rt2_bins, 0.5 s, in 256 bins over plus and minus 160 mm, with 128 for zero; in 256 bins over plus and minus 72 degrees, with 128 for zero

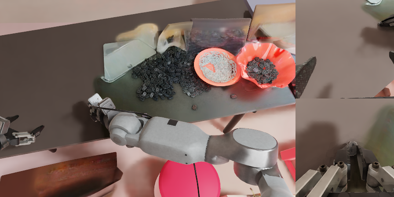R 556 261 10, 56 51 -65, 67 -74 0, 14. L 438 437 122, 72 -27 -64, -35 -94 0, 99. Camera 159 3 855, 45 4 -89, 2 -100 -4

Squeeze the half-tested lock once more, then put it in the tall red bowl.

0 127 100 157 129 128 128 237 128 128 128 128 128 128 0
